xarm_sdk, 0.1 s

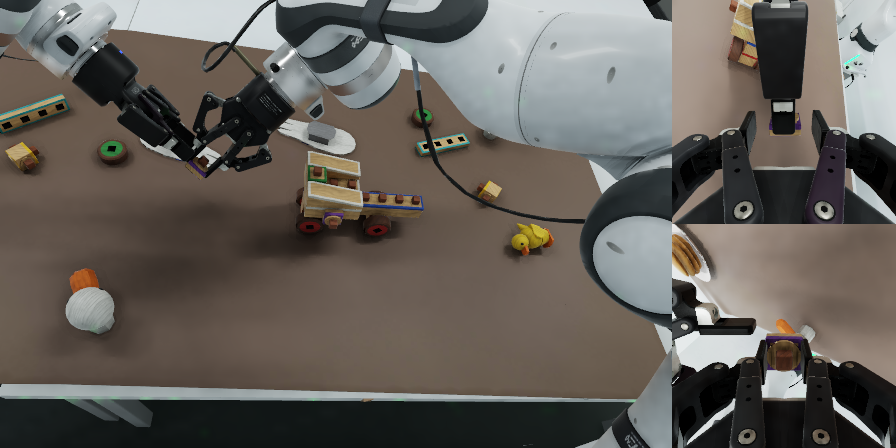R 445 122 163, -41 68 -61, -30 -73 -61, 31. L 455 141 185, -29 -74 -61, -87 -6 50, 54. Camera 8 11 714, 52 -15 -84, -2 -99 16
right.set_servo_cartesian([444.6, 121.7, 163.4, -134.9, 30.5, 4.5])
right.set_gripper_position(299)
left.set_servo_cartesian([455.2, 141.3, 185.3, 140.7, -38.5, -58.9])
left.set_gripper_position(520)

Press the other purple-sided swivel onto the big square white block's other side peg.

right.set_servo_cartesian([444.5, 121.7, 163.4, -134.9, 30.4, 4.6])
right.set_gripper_position(1)
left.set_servo_cartesian([451.2, 132.6, 178.2, 140.4, -38.1, -58.7])
left.set_gripper_position(519)
